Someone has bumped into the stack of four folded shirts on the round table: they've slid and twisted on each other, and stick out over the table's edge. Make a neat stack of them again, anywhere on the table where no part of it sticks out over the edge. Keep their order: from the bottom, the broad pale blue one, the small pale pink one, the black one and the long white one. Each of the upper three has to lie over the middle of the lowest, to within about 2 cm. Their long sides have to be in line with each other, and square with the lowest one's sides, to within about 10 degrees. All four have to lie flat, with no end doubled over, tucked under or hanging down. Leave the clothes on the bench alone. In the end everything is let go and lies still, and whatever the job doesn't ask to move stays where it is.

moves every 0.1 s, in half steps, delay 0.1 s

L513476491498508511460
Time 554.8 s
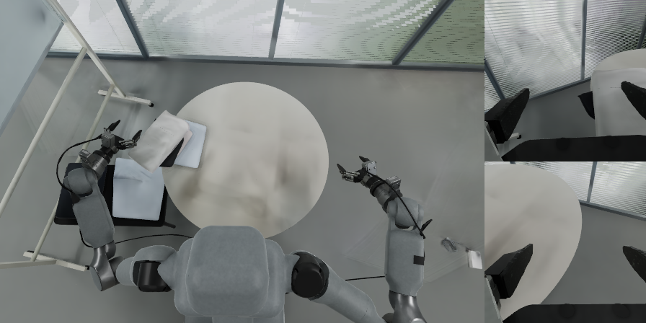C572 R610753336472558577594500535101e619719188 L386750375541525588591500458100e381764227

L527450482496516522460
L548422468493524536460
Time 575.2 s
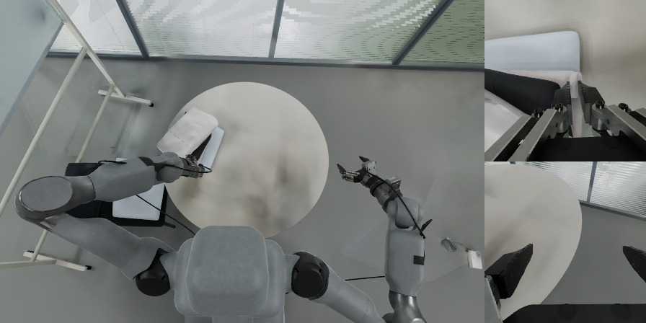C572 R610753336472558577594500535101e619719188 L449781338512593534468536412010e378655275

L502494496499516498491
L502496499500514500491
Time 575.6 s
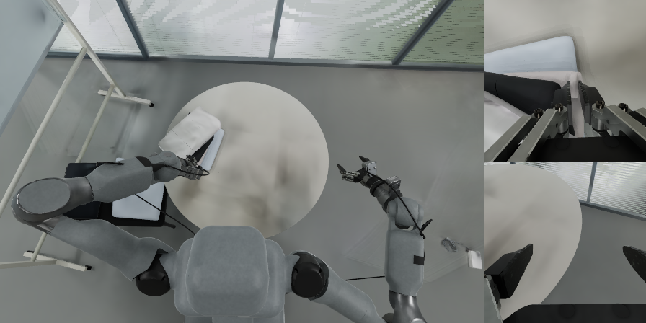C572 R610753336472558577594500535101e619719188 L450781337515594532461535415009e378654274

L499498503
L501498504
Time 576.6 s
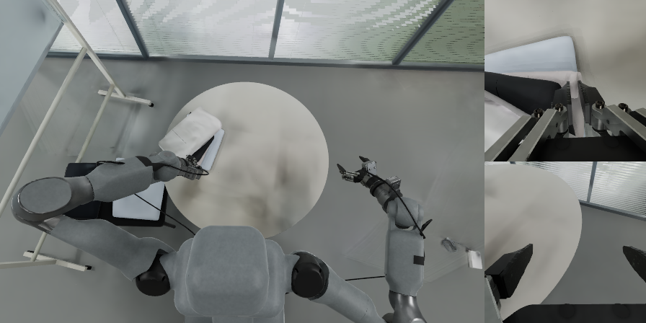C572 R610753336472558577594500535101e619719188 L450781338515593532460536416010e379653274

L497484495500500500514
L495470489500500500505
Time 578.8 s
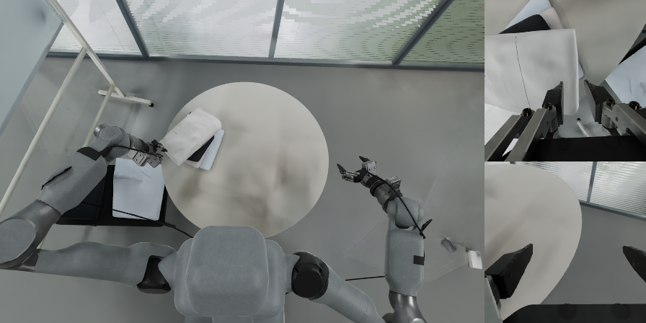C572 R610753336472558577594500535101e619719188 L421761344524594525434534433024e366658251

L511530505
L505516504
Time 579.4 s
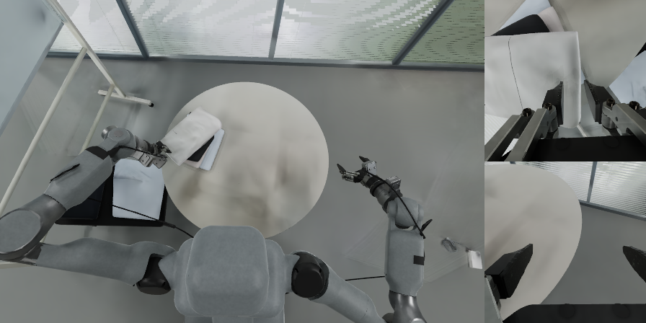C572 R610753336472558577594500535101e619719188 L423765345524594524434534433024e366658253

L501498502500500500475
L501500502500500500484
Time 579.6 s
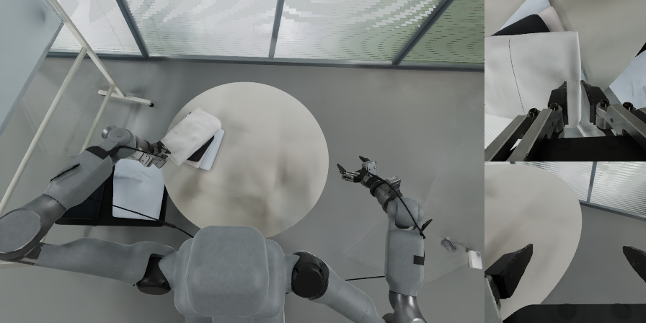C572 R610753336472558577594500535101e619719188 L423764345524594524434534433009e366658254

L498500501500500500491
L498500501500500500491
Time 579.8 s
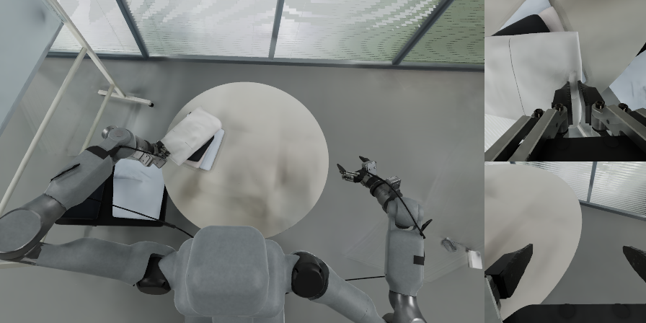C572 R610753336472558577594500535101e619719188 L423764345524594524434534433009e366658254

L500500500500500500491
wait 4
L508478494500492500491
L519458489500484500491
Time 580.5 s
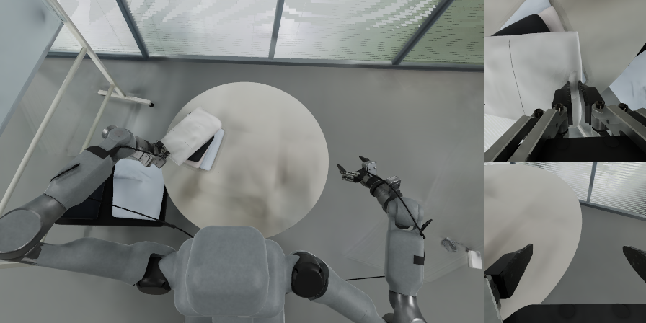C572 R610753336472558577594500535101e619719188 L423763345523594524436534431009e367657253

L532468483501478502491
L539488479500474500491
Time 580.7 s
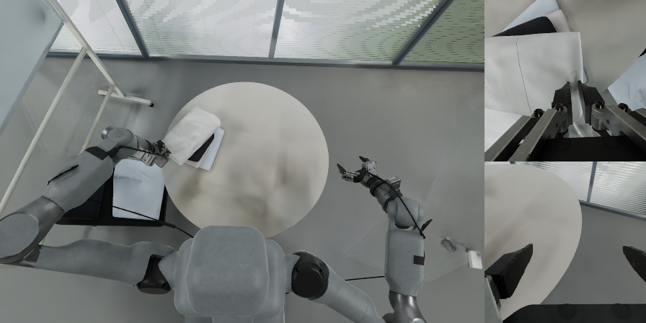C572 R610753336472558577594500535101e619719188 L426759344521594527442534426009e367655251

L546500471500472500491
L548500475500470500491
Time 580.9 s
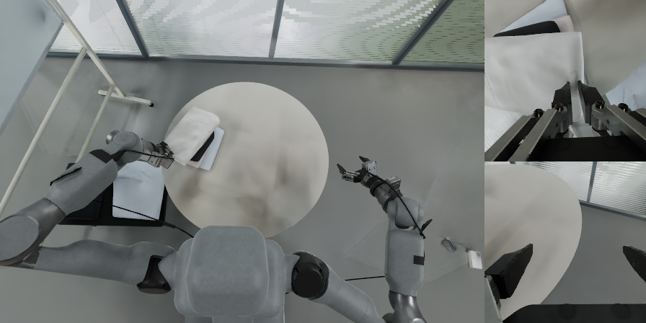C572 R610753336472558577594500535101e619719188 L429759342519594528449534421009e368654251

L552500477500472500491
L550500481500474500491
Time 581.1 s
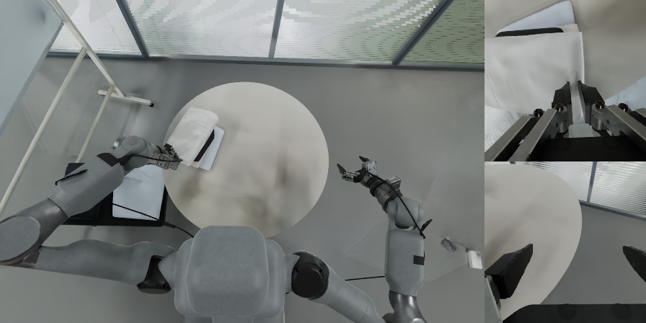C572 R610753336472558577594500535101e619719188 L434759340515594531461534415009e370651252

L539502483500480500491
L530502487498486501491
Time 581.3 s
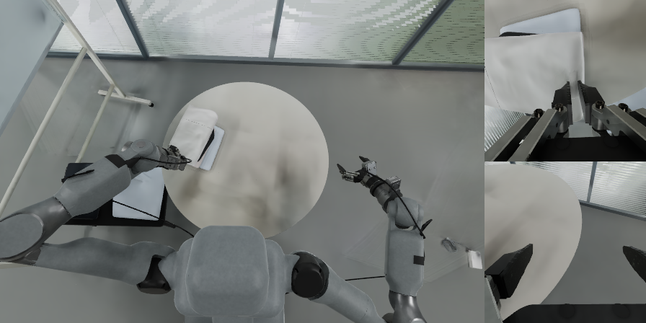C572 R610753336472558577594500535101e619719188 L438759339512594533468535412009e372650254

L516502492498494501491
L508500497
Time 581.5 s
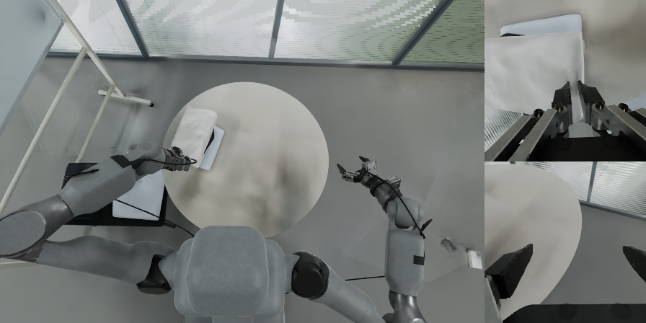C572 R610753336472558577594500535101e619719188 L440759338510594532471534411009e373649256

hold
hold
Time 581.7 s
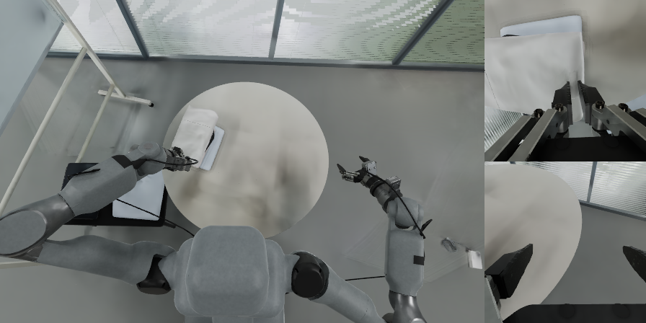C572 R610753336472558577594500535101e619719188 L440759338510594532471534411009e373649256

L502500499500500500536
L502498499500500500536
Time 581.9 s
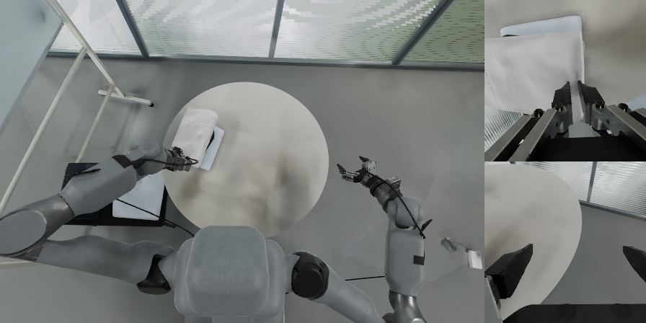C572 R610753336472558577594500535101e619719188 L440759338510594532471534411012e373649256

L500484493500500500530
L497470488500500500512
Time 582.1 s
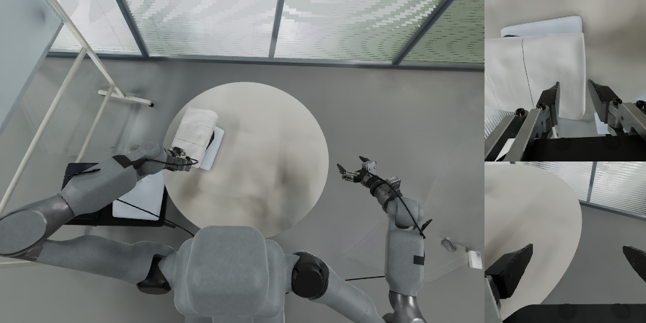C572 R610753336472558577594500535101e619719188 L440758337510594532470534411043e373648255

L495456486
L494452484
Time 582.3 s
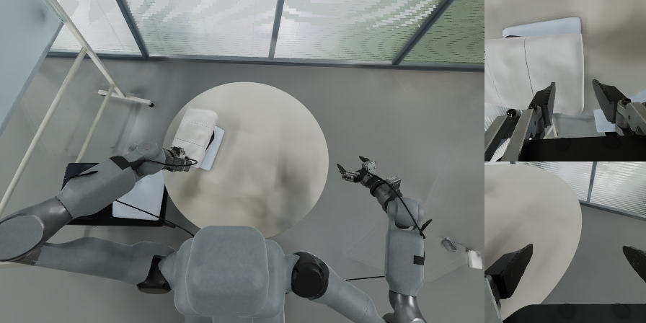C572 R610753336472558577594500535101e619719188 L440754336510594532470534411044e373648252

L493446483
L494442480e500488450
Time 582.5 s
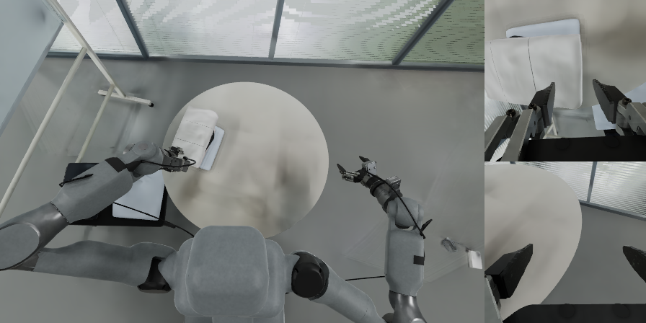C572 R610753336472558577594500535101e619719188 L439750334510594532470534411045e372647249

L494450484e503488457
L493460490
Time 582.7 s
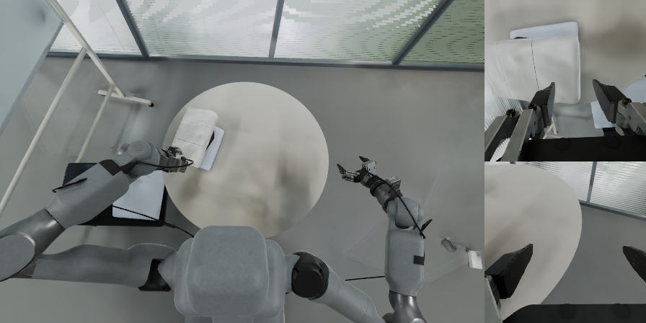C572 R610753336472558577594500535101e619719188 L439745332511594532471534411045e372647244

L496480493
L499492498
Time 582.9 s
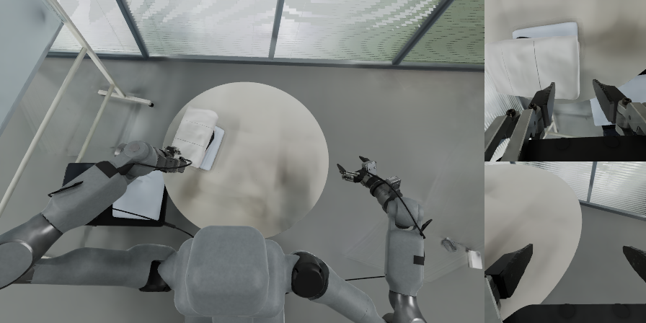C572 R610753336472558577594500535101e619719188 L439741332510594533470534411045e372646242

hold
hold
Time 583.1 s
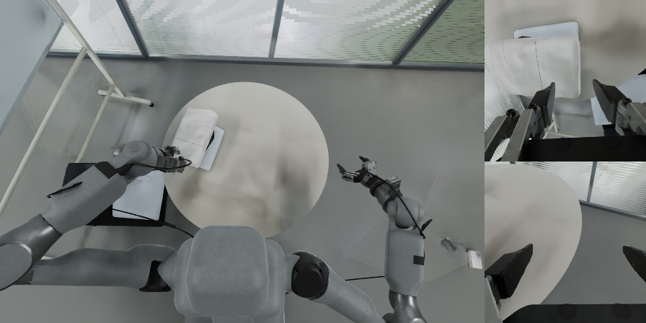C572 R610753336472558577594500535101e619719188 L439741332510594533470534411045e372646241

hold
hold
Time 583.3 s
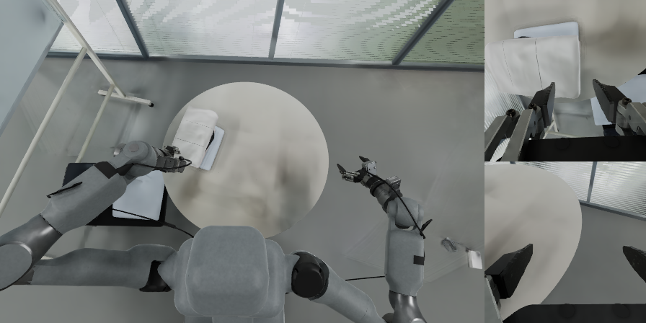C572 R610753336472558577594500535101e619719188 L439741332510594533471534411045e372646241

hold
hold
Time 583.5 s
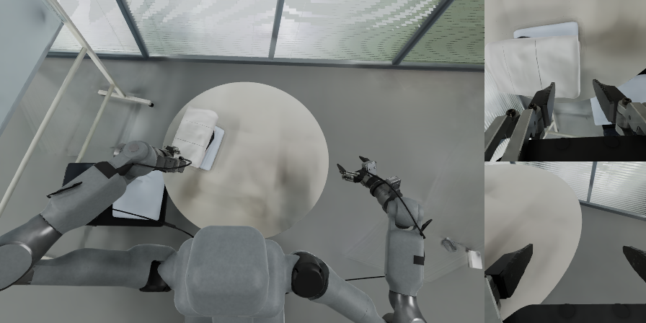C572 R610753336472558577594500535101e619719188 L439741331510594533471534411045e372646241

hold
hold
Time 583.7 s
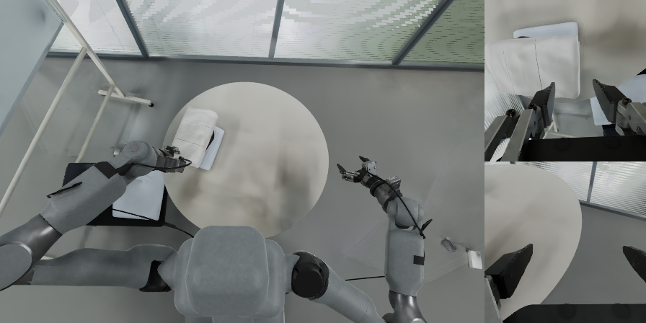C572 R610753336472558577594500535101e619719188 L438741331510594532471534411045e372646241

hold
hold
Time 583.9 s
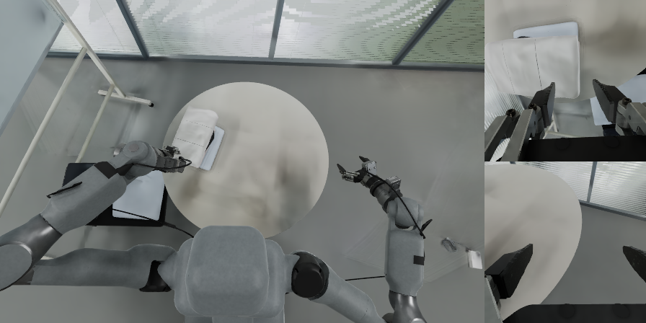C572 R610753336472558577594500535101e619719188 L438741331510594532471534411045e372646241

hold
hold
